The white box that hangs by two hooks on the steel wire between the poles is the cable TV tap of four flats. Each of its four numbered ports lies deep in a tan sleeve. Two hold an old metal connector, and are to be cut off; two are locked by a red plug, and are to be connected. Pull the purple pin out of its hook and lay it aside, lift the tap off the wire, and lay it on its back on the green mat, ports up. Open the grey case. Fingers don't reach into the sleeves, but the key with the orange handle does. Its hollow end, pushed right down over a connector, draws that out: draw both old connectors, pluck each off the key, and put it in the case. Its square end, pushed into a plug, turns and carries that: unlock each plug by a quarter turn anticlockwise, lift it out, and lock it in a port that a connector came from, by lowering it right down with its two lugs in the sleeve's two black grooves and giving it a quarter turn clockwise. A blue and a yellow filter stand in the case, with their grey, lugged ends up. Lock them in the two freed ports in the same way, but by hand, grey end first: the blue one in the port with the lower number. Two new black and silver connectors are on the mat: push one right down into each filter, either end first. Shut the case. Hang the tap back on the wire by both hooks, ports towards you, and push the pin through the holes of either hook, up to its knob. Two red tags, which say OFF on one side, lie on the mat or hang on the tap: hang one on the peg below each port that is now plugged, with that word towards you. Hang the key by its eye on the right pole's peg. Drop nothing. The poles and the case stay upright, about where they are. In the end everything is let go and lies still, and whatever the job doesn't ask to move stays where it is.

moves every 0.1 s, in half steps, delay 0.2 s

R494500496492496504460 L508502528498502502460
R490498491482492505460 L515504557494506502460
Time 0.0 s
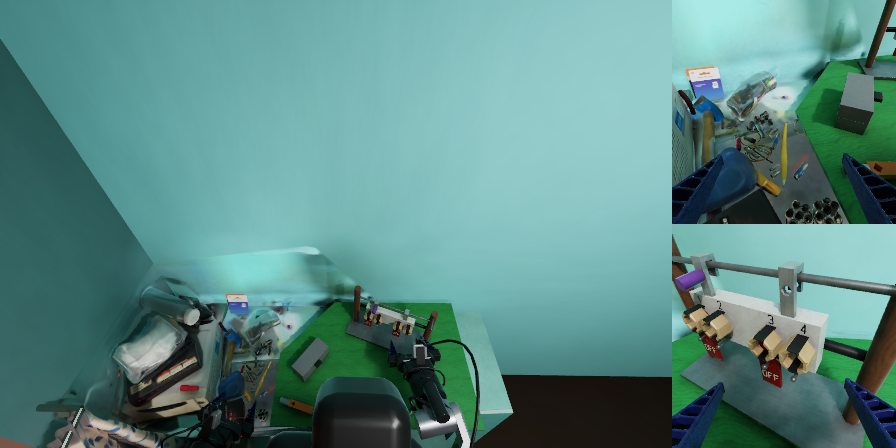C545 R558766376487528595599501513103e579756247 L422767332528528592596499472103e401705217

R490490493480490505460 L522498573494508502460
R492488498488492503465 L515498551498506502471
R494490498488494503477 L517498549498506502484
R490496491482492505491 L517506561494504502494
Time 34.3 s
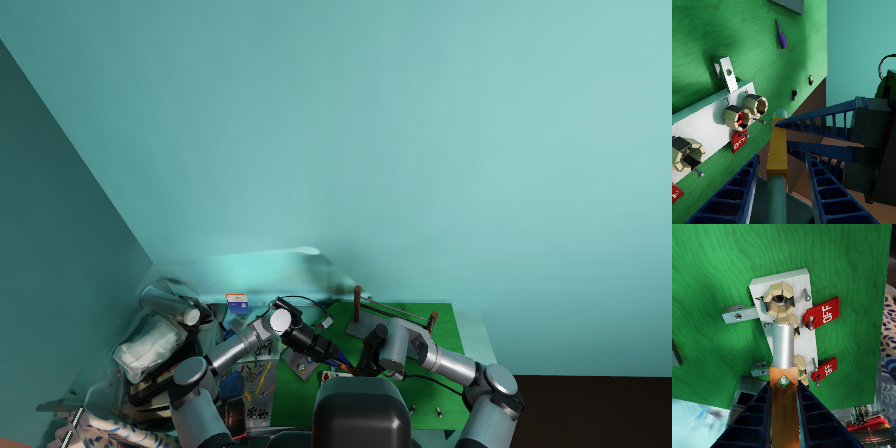C545 R514771349475597508472500404022e594717318 L507765351579557477554418484042e409714322

hold
hold
L498504500500502502500
L496504500
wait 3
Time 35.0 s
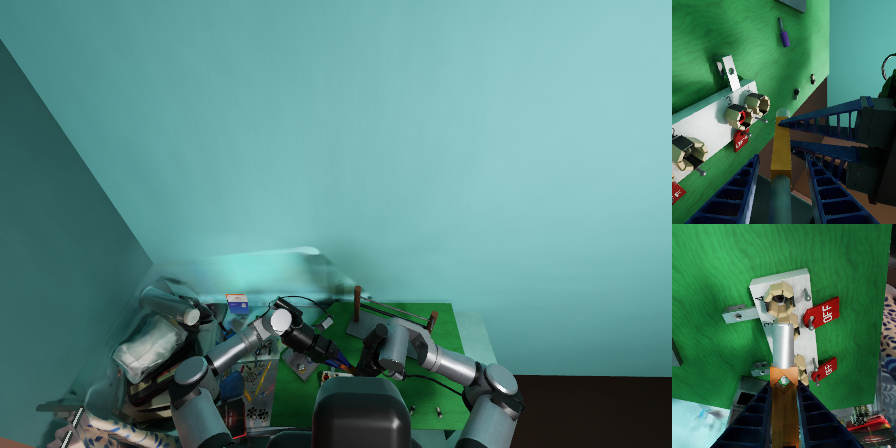C545 R514771349475597508472500404022e594717318 L507765351579557477555418484042e409714323

hold
L500500500500500502460
L500500500500500502460
L500500500500500500473
L500502500500500500487
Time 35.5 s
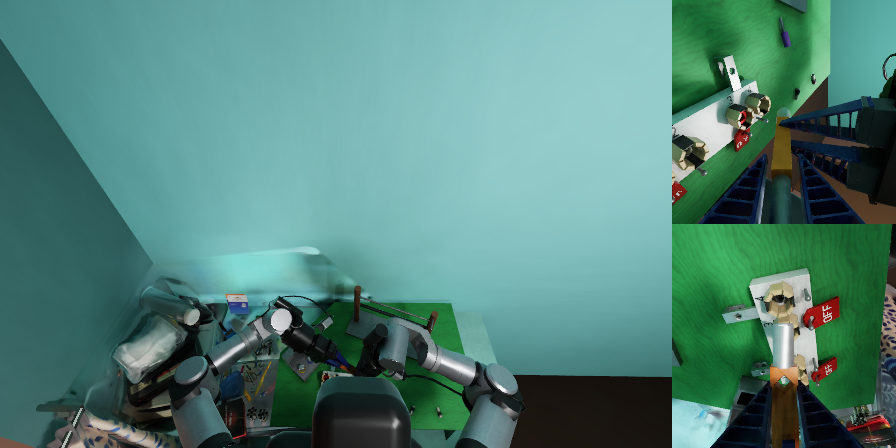C545 R514771349475597508471500404022e594717318 L507765351578558477555418484014e409714323

L500502500500500500487
L500500500500500500487
R500498500500500500523
R500498500500500500523
R510470497500500500519
R520442495
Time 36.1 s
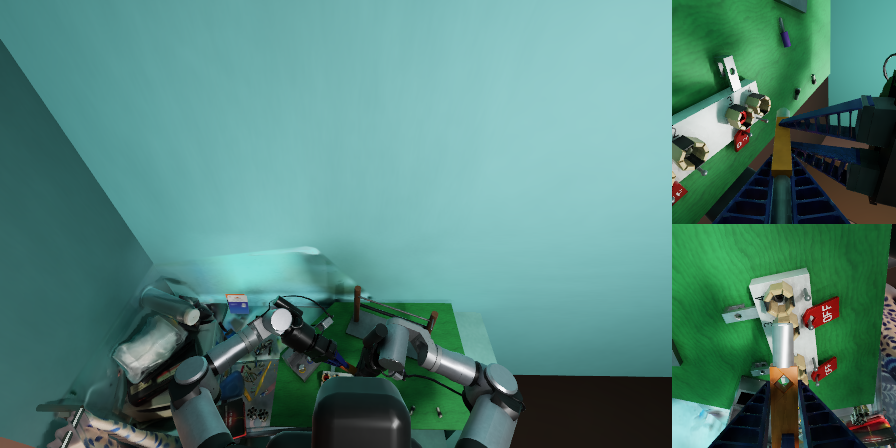C545 R513771349475597508472500404040e595715318 L507765351578558477555418483014e409714323

R518440501
R538474502502494506500 L510498499501498514490
R562500501501488510500 L518494495504496528490
R556508501502494506500 L520486495507498520490
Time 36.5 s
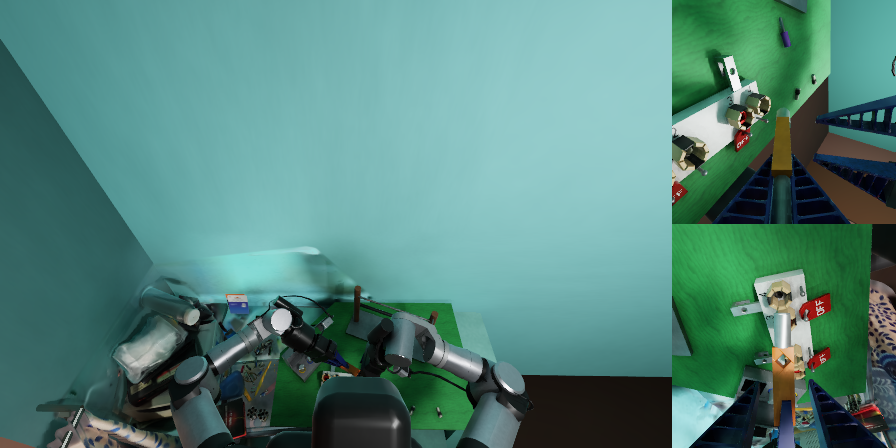C545 R518762348473596507475500403043e599712316 L507766351576561477560421485014e410712324

R550512501502492508500 L516490495507498520490
R558516499501488512500 L516494495507496526490
R564520503499494510500 L520486493509500523490
R562520503499492510500 L520488493507500522490
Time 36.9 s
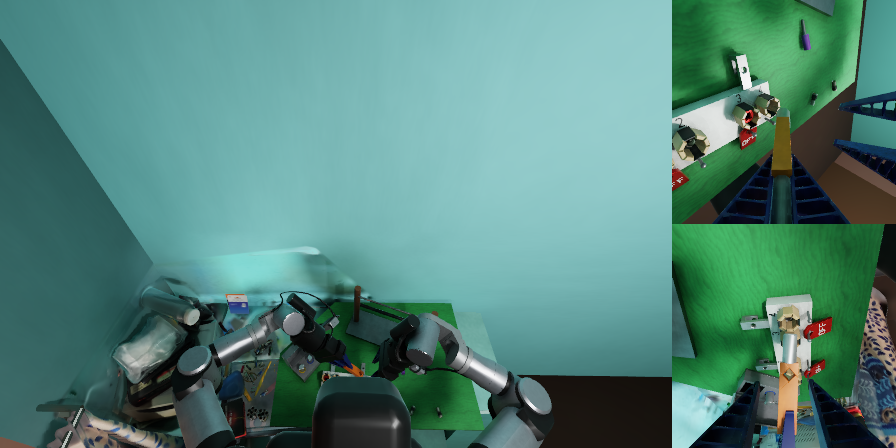C545 R528764348467594506482500402043e608711307 L510765350565573482572432485014e413705327

R568520504499490510500 L518490495507498526490
R566518504500494508500 L518490495507498524490
R564518503501492510500 L518490495507498524490
R564520503501490510500 L518492495507496524490
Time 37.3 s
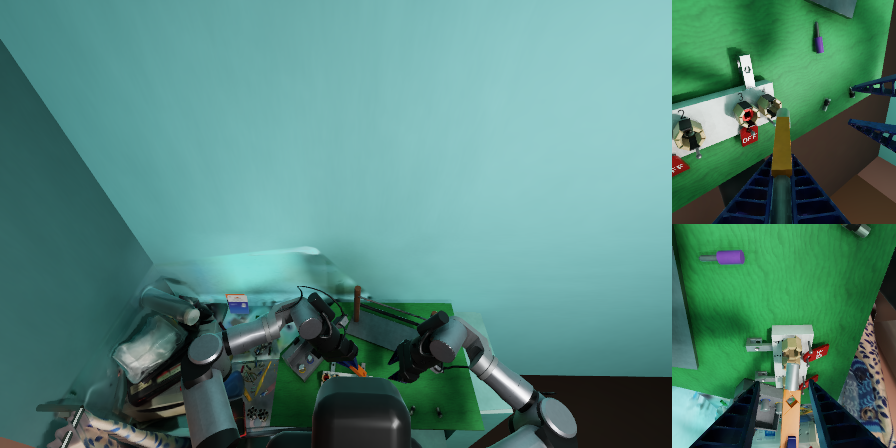C545 R543768348459591503491500400043e616711296 L514763349550586487584449484014e422696332

R562520505500494508500 L518490497507498522490
R538512502500498506500 L508494498503500514490e534492508
R516506501 L514492499505496520490e552486509
L522490497508492530490
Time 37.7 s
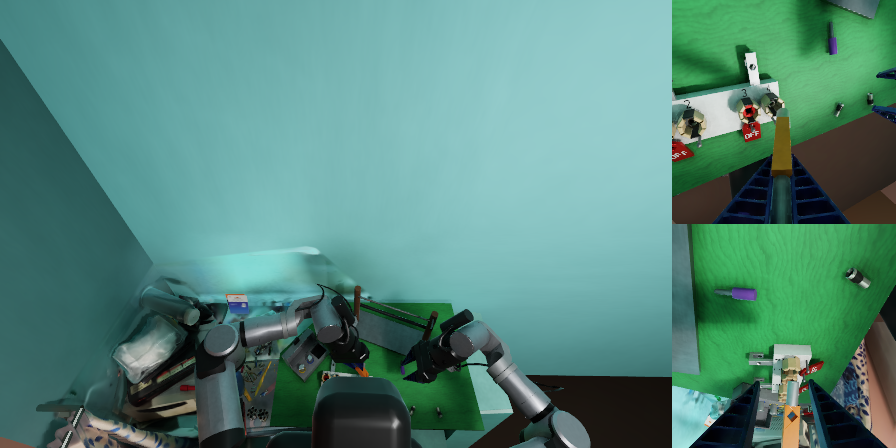C545 R553771349454589502498501400043e618711290 L517762348537592491591462483014e432691335

L530484496510496535490
L520488499508496530490
L516490501507496522490
L510500501503498514490
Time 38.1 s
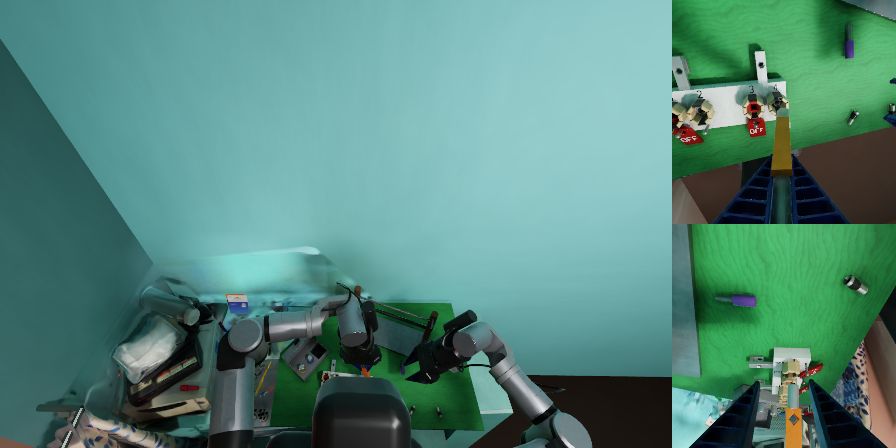C545 R554771348453588502498500400043e619711289 L520760347517599496598483486014e446686337

L508506500501498510490
L504508500502498508490
L506506498502498508490
L504506500502498508490
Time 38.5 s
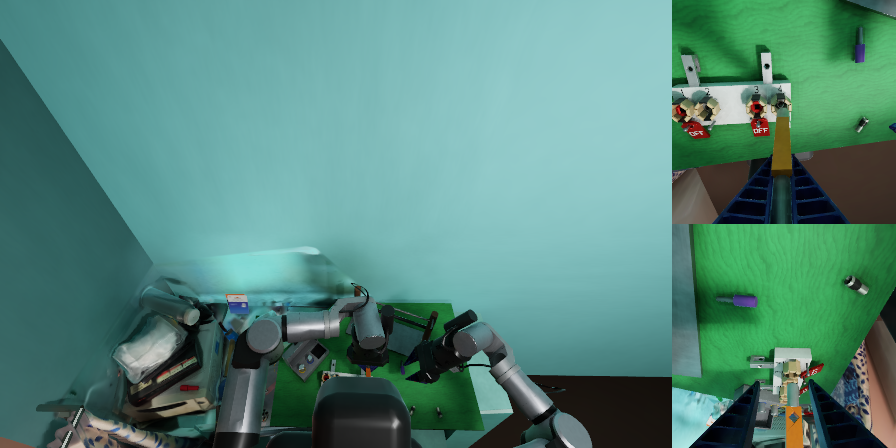C545 R554771349453588502497501400043e619711289 L523761346506600499599494487014e457684336

L506506500504498508490
L504506502504498506490
hold
hold
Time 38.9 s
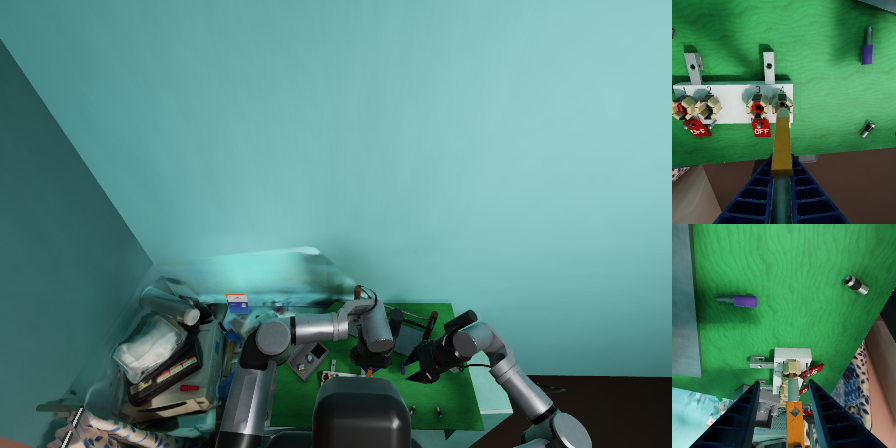C545 R554771349453588502497500400043e619711289 L524763346500600500599500488014e461684335

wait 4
L498504500
L496510498500502500490
L498514498
L498514498
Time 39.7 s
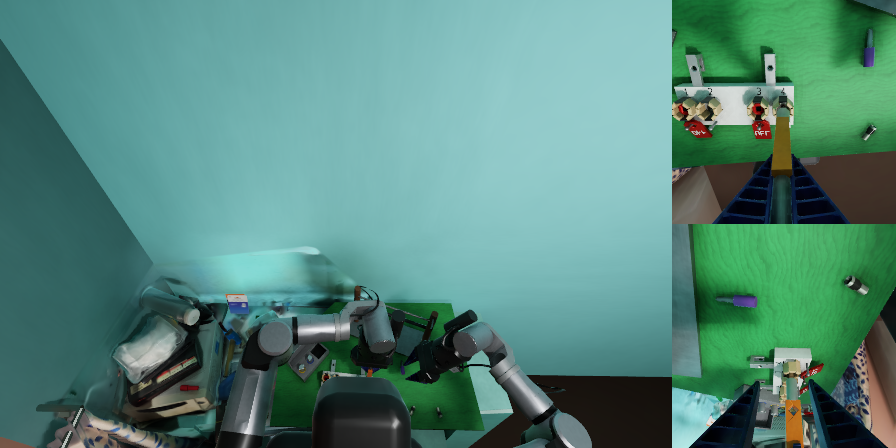C545 R554771349453588502497500400043e619711289 L523763346500600501599500488014e462685335

L500512498
L500512498
L500514498
L500514498
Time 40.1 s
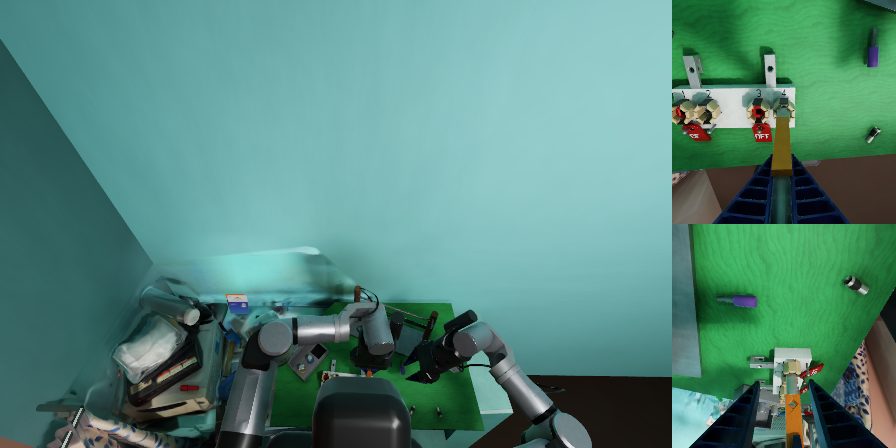C545 R554771349453588502497500400043e619711289 L523765347500600501599500488014e462685335

L500514498
L500508498
L500508498
L500510498
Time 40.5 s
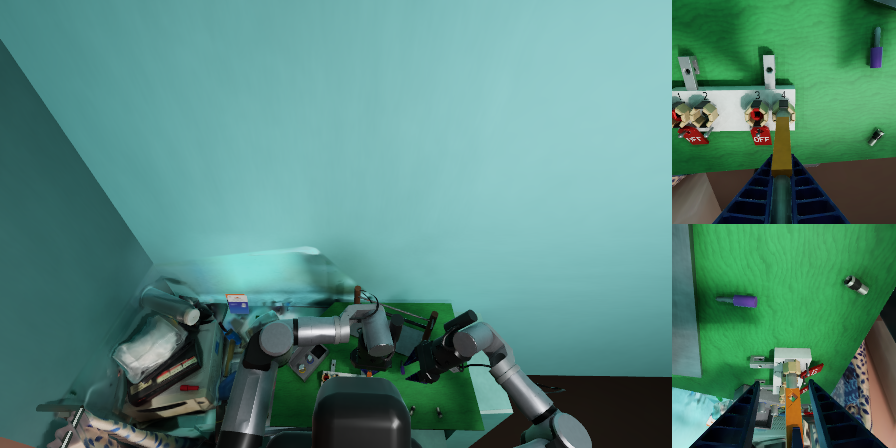C545 R554771349453588502497500400043e619711289 L523768346500600501599500488014e462687335

L500512498
L500512498
L500508498
L500504498
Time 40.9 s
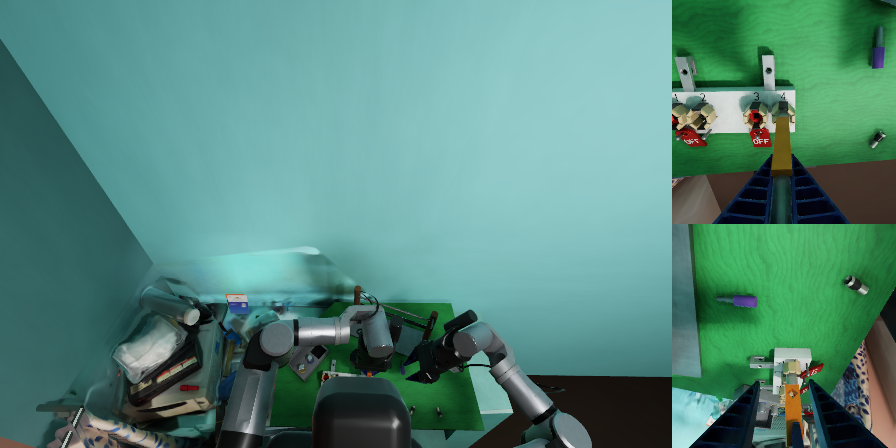C545 R554771349453588502497500400043e619711289 L523769346500600501599500488014e462687335

hold
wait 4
R500500500500500500485 L500506500
R500500500500500500485 L500510500
R500500500500500500491 L500506500
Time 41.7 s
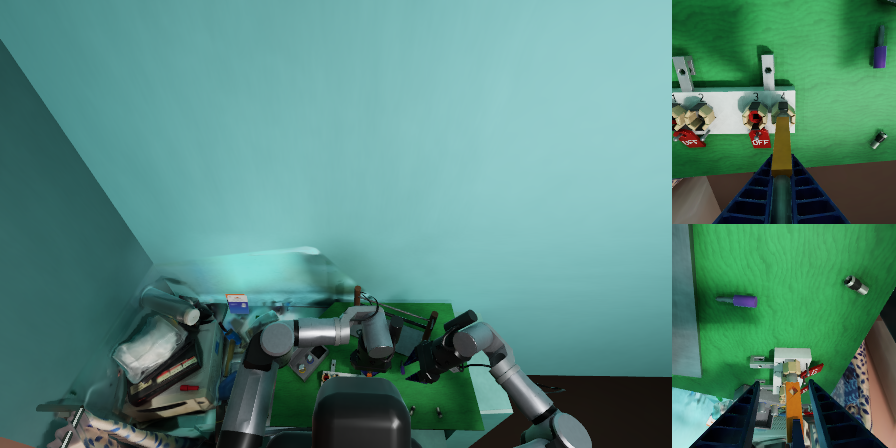C545 R554771349453588502497500400040e619711289 L523770346500600501599500488014e462688335

hold
L500494502
L500486504
L500478504
L500470504
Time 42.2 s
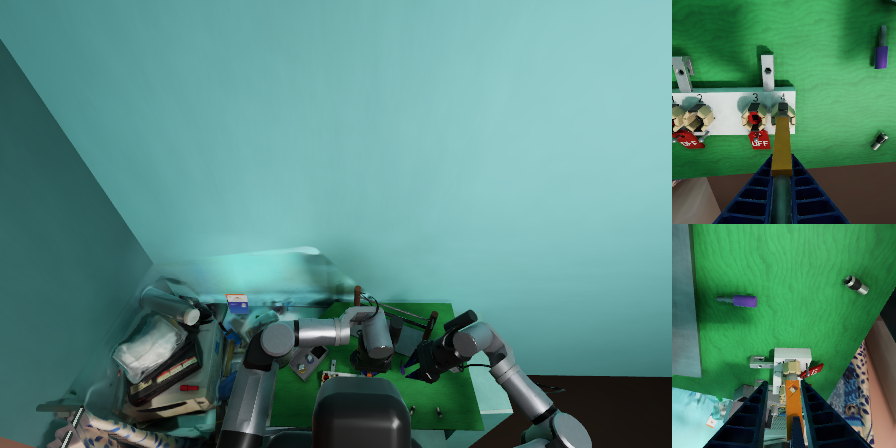C545 R554771349453588502497500400029e618711290 L523770346500600500599500488014e462688335

R473498511 L500464504
R445498521 L502458502
R431496524 L502456502
R457498514 L502470502
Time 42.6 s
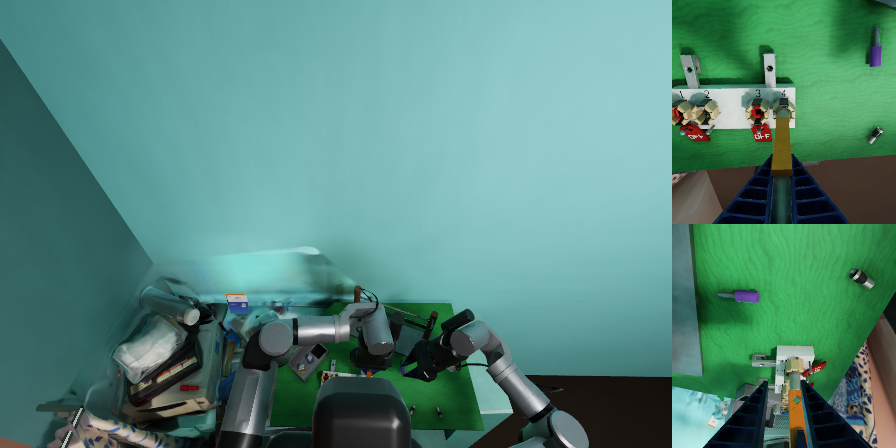C545 R550771350453588502497500400029e617712292 L523765346499600500599501488014e462686335

R457498516 L485480511500500492490
R445498523 L467482516499498486490
R431496524 L459484520499498484490
R459498516 L477490509499500490490
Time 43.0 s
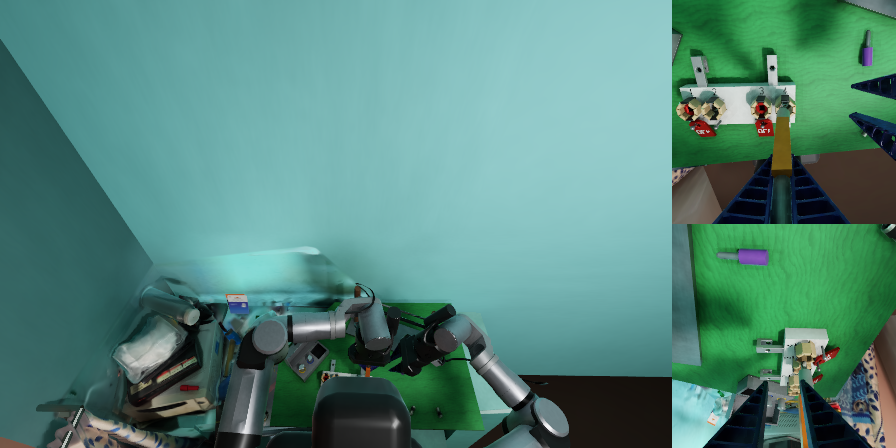C545 R539770354453588502497500400029e612715299 L521760348503600500599497488014e458683335

R461498514 L467496514499500486490
R449498521 L451498523499500480490
R435496525 L434500532499496478490
R457498518 L459498518499498484490e426526490
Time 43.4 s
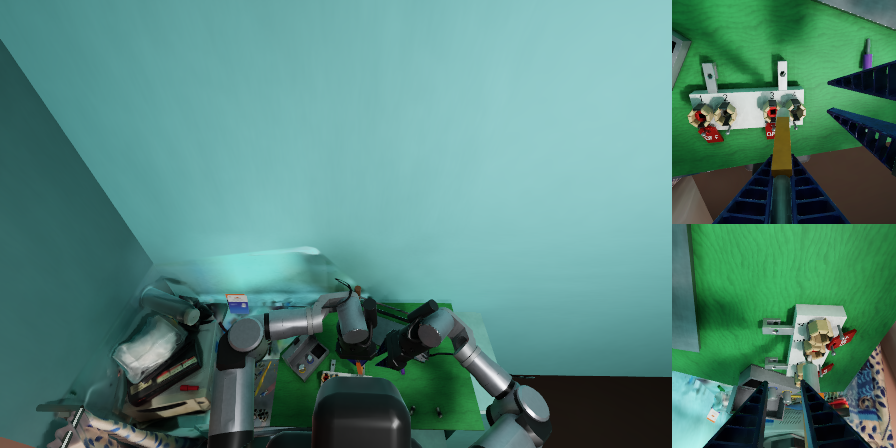C545 R527770359452588502497500400029e605718307 L511759353515599500598485490014e441684336

R457500516 L457498520499498484490e431530486
R447500521 L451496523497500478490
R437496525 L434498532497496476490
R459498518 L459498520499496482490
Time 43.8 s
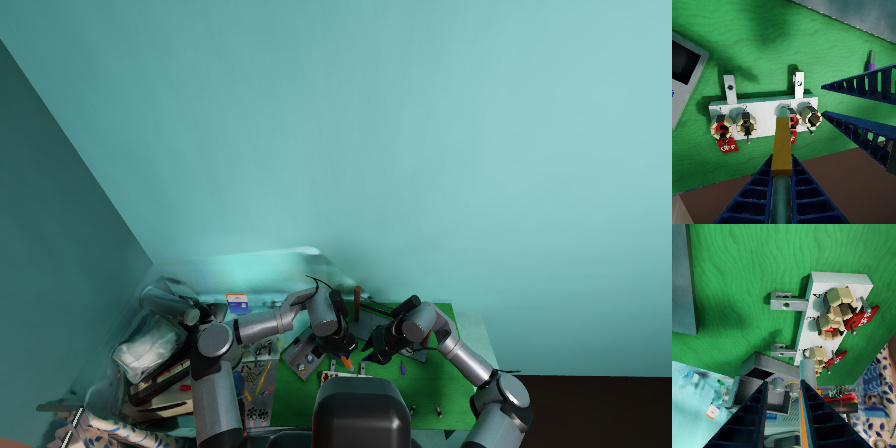C545 R518770363453588502497500400029e598719314 L502759357526596499596474490014e426689334

R457498518e457508524 L457500522499496484490
R447500523e446506529 L449496525499498478490
R435494525 L432498534499494478490
R459498520 L457498524499496484490
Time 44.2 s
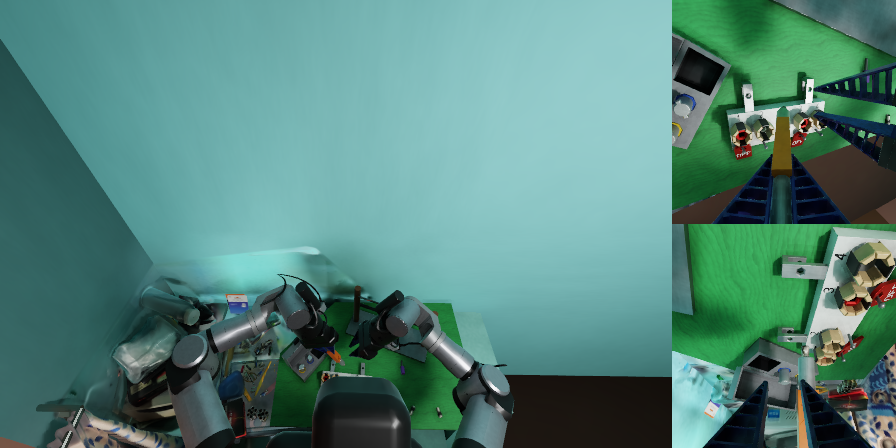C545 R507769367453588501497500400029e589720320 L492759362540592498591460492014e413692328

R455498518 L457498526499496484490
R447498525 L446496529499498478490
R435496525 L432500538497494476490e468532470
R457498520 L455498526499494484490e481526481
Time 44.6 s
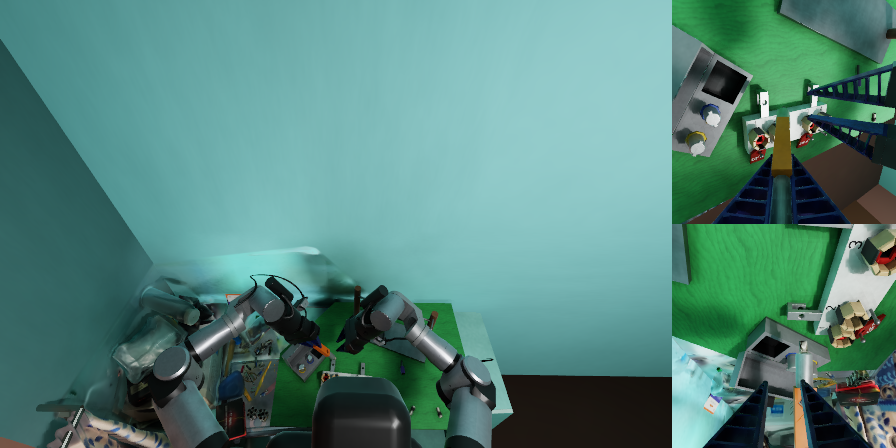C545 R494769371453588501498500400029e578719325 L479760367554584497584446494014e403696322

R467508514 L455496526499494484490
R469514514 L450494527499498480490
R467516510 L442500531499494482490
R475512509 L457496526499496484490
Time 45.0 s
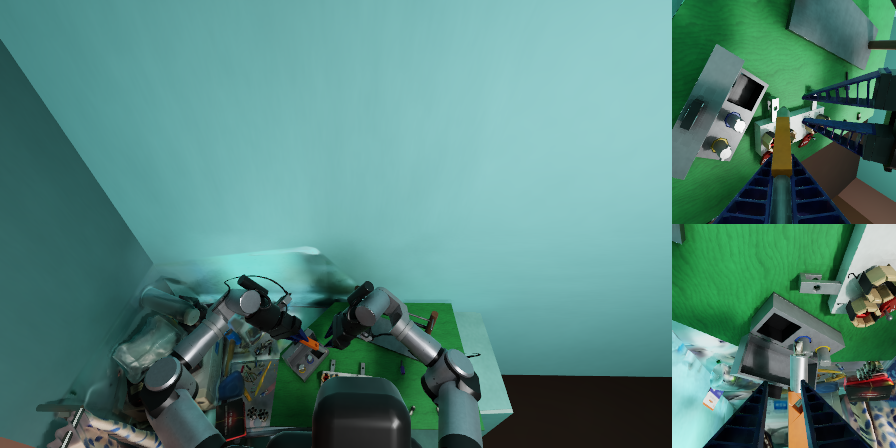C545 R487770374453588501497500400029e570718328 L471760372564577497577436496014e399700318

R486508507 L473496517499498490490
R488514505 L489496509
R490518503 L500494504
R490520499 L502494502
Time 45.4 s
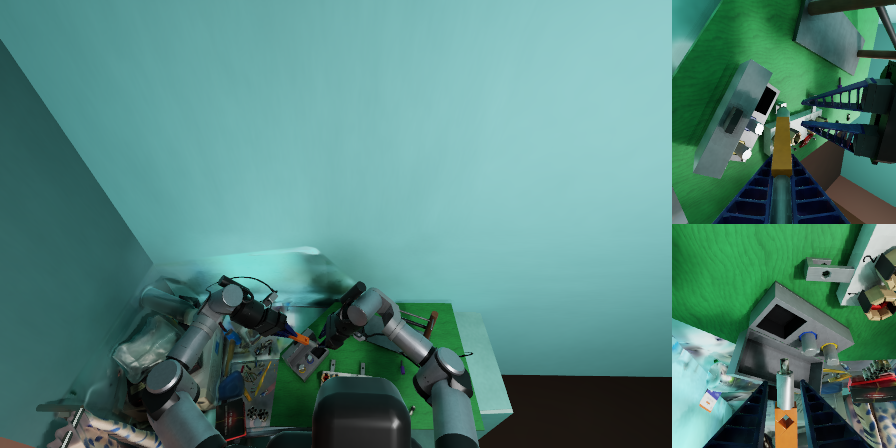C545 R482772376453588502497500400029e564718329 L462760376570571498571430498014e399703318

R494518502 L502494502
R494514500 L502494502
R496512502 L502494502
R496510502 L500494502
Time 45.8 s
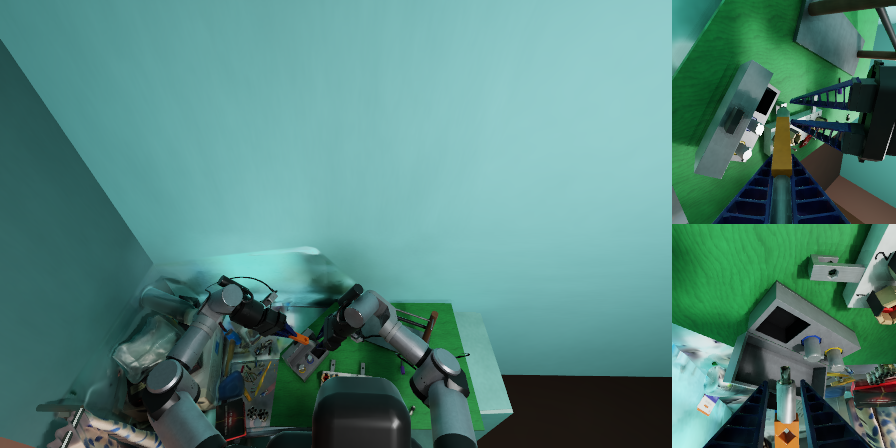C545 R480776376453588502497500400029e562719328 L463760376570571498571430498014e399703318

R496510502
R496510500
R498510500
R500506500
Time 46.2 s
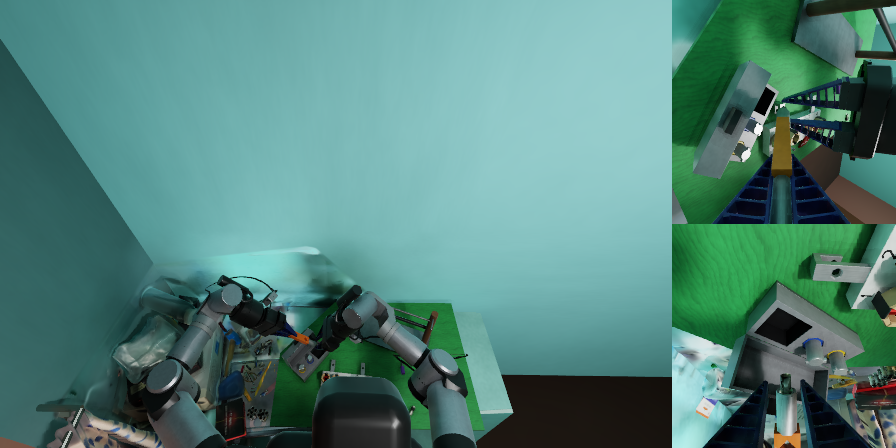C545 R479777376453588502497500400029e561720328 L463760376570571498571430498014e399703318

hold
hold
hold
R500502502500500500471
R500502502500500500471
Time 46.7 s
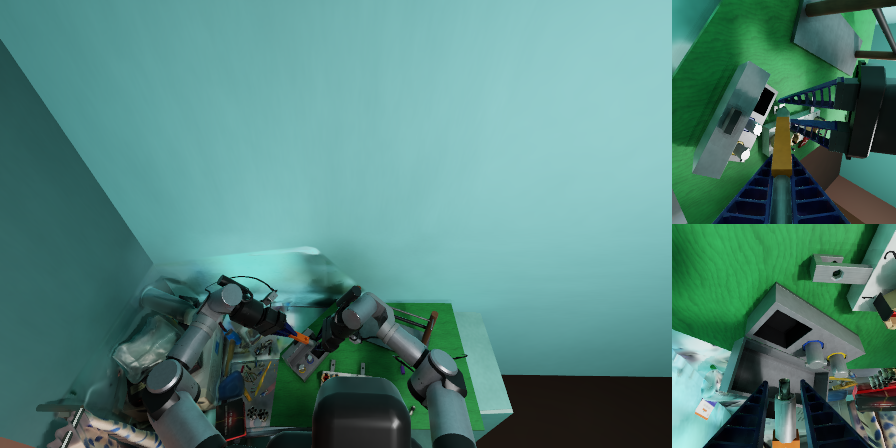C545 R479778376453588502497500400029e561720328 L463760376570571498571430498014e399703318

R500500500500500500484
R500500500500500500492
R500500500500500500492
R500500500500500500492
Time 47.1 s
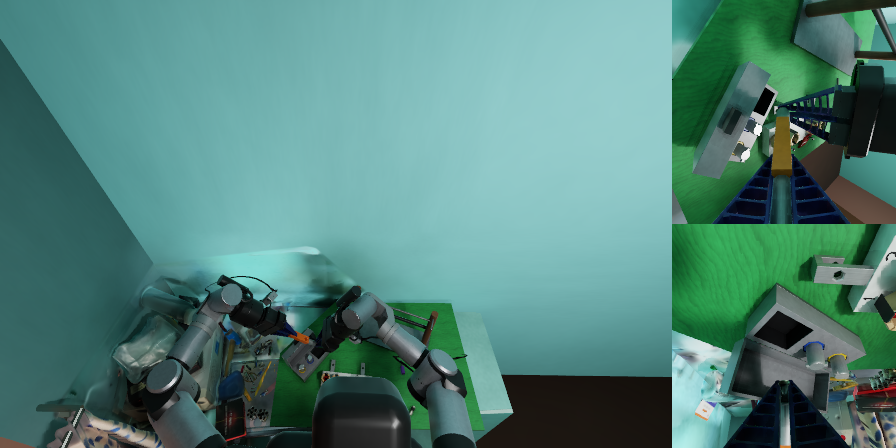C545 R479778376453588502497500400009e561720328 L463760376570571498571430498014e399703318

R502502500
R506506500
R508508500
R510510499
R510510499
R508510498
R502522498501492488492
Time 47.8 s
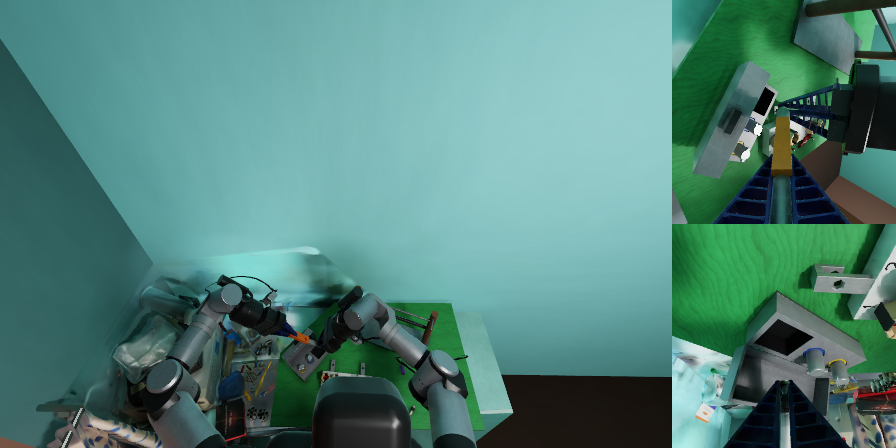C545 R480780376453588501497500400009e561721328 L463760376570571498571430498014e399703318

R498536498501486476492
R494536498499488478492
R502532502499494484492
R504528502501496488492
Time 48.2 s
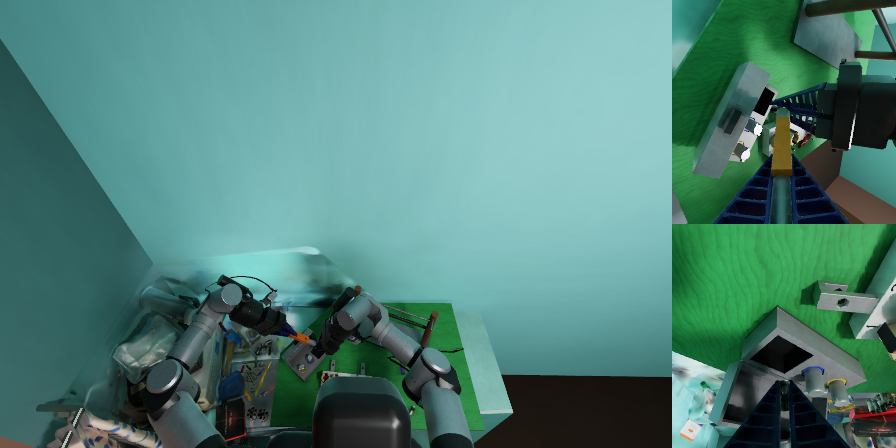C545 R480785375461592499504501400009e556719329 L463760376570571498571430498014e399703318

R500516500500496494492
R500512500
R500512502
R498514500500498498492
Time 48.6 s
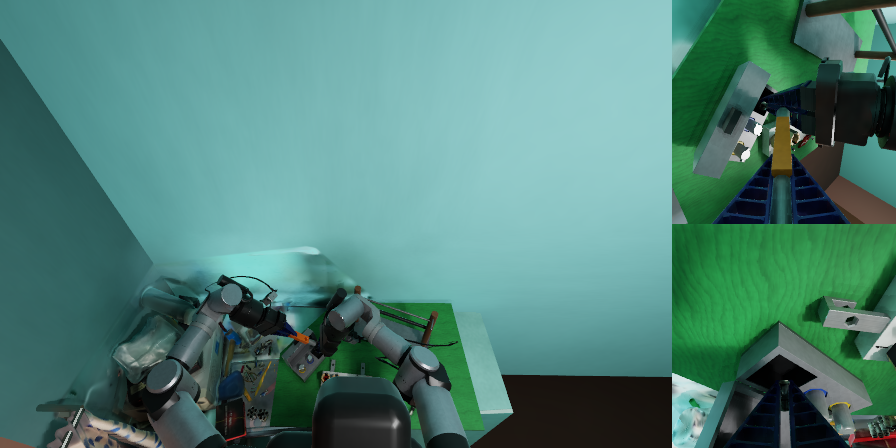C545 R480790375468595498507500400009e550718329 L463760376570571498571430498014e399703318

R500516498
R500514500e496492502
R500514500e496490504
R506508504
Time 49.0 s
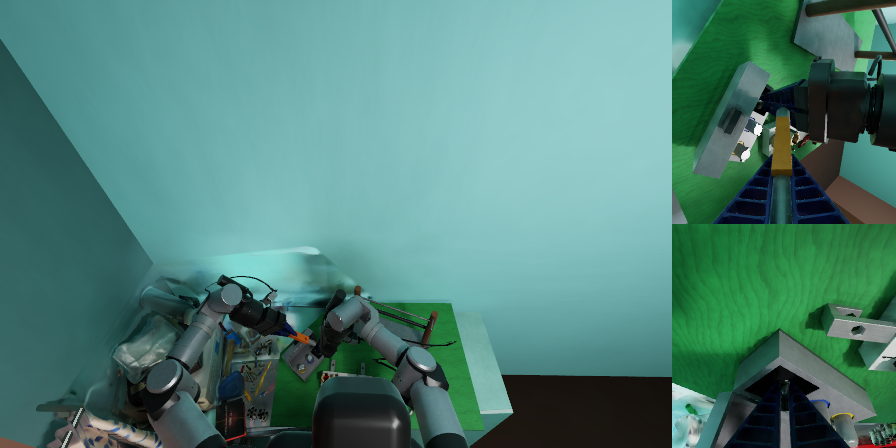C545 R480793375468595498508500400009e548718329 L463760376570571498571430498014e399703318

R504502502
hold
hold
hold
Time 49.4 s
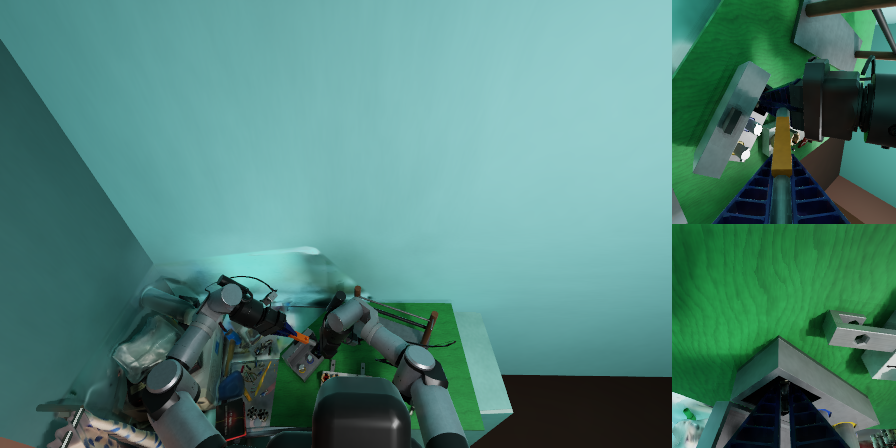C545 R480794375469595498508500400009e549717329 L463760376570571498571430498014e399703318

hold
R500498502500500500514
R500498502500500500514
R504468500500500500511
R508440498
R508424502
R502454500
